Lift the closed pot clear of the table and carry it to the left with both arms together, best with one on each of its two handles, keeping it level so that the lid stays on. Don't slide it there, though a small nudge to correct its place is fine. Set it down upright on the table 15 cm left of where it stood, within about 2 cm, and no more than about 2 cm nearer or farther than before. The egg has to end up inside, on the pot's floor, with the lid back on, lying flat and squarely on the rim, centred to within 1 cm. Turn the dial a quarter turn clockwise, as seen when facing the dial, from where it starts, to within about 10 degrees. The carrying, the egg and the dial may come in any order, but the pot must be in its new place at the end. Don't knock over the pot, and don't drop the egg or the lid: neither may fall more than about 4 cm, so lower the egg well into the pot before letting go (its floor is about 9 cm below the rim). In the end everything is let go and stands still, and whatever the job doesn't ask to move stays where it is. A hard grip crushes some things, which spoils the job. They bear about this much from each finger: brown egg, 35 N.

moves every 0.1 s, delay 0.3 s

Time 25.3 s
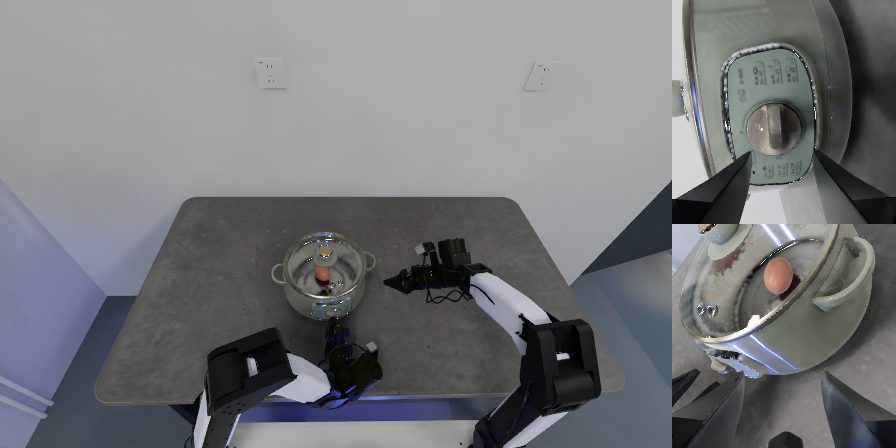C545 R540681377420554527558558557045 L500698355483522596500598478041

R502504510492503511500 L468492506498511497500
R501503506494502508500 L482493505499509498500
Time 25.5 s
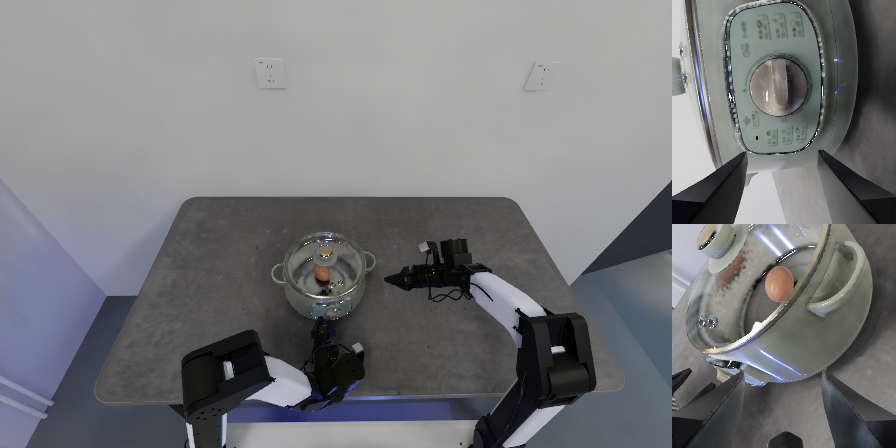C545 R541682379417549526555565553045 L493697355486524596500597476044

R501503506494502509500 L484493509500511498500
R502505508492503510500 L478494512501514497500
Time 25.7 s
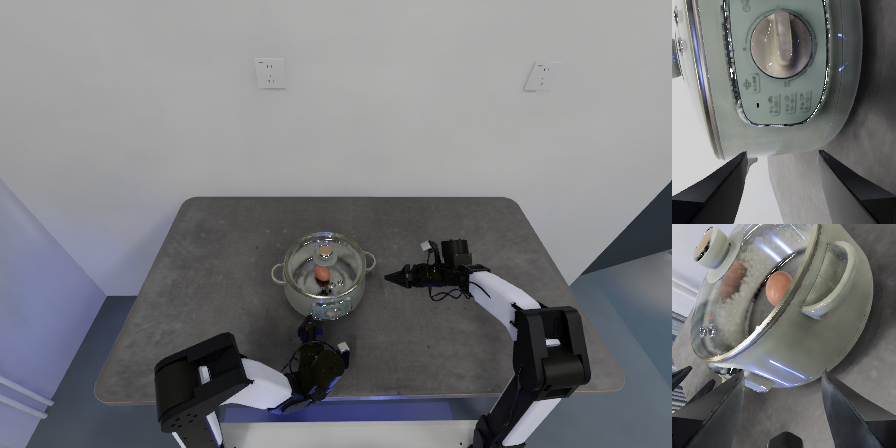C545 R541683381414545525551571548045 L485696355491526596500596474044

R503506510491504511500 L474492514502516497500
R502506511490504513500 L478491517505519496500
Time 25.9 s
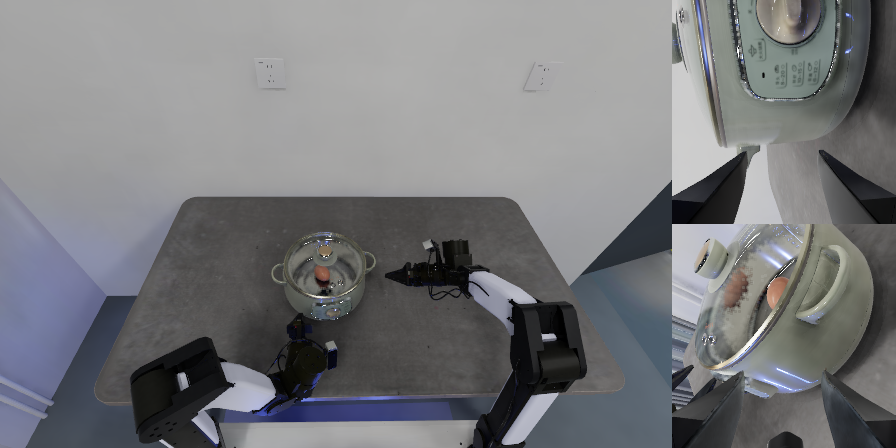C545 R541683383412541525548575545045 L481695356496527596499596473044

R502507513489504515500 L480491520507522496500
R502505509491503511500 L491491514506518497500
